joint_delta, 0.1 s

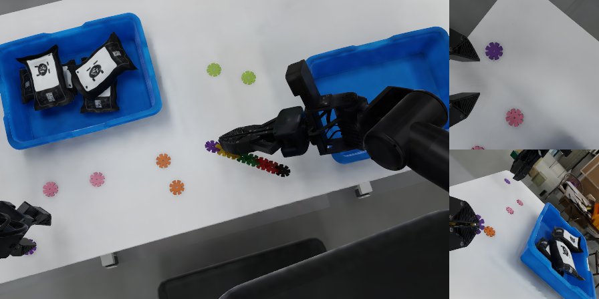R joints -13 -33 44 -81 -44 21 36, 358 -12 113, 18 86 -48, 68 -46 -57, 2. L joints -4 63 -35 -90 129 24 53, 292 394 66, 2 -2 -100, 66 -75 3, 43. Camera 149 49 1008, 21 -6 -97, -26 -97 0

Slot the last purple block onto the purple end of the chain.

R502499500500497499501498 L488496489551473533468501
